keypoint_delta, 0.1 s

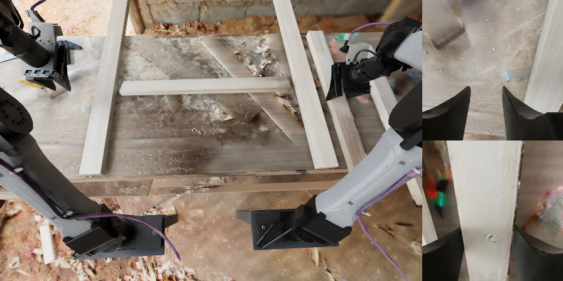R 438 547 354, -2 95 30, 100 0 8, 52. L -439 484 340, -10 97 20, 99 9 4, 38. Camera 566, 2 94 33, 100 -2 0

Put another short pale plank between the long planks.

R501476501546496514465495507 L500500500504501500495500499
